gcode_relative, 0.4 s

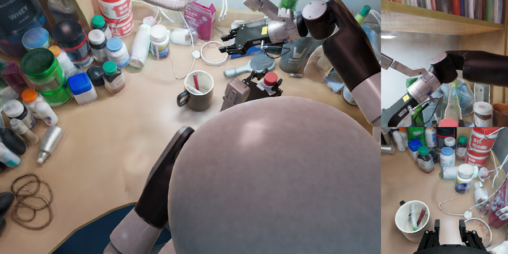R 598 -173 182, 37 77 -53, 90 -43 0, 33. L 416 -224 249, 53 -85 1, -85 -53 0, 37. Camera 22 83 968, 40 -11 -91, -25 -97 0

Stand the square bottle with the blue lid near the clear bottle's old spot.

T1 G91 G1 X0.0 Y0.0 Z0.0 A0.0 B0.0 C0.0 S34.5
T2 G91 G1 X-5.9 Y9.5 Z14.5 A0.2 B0.1 C0.0 S59.7
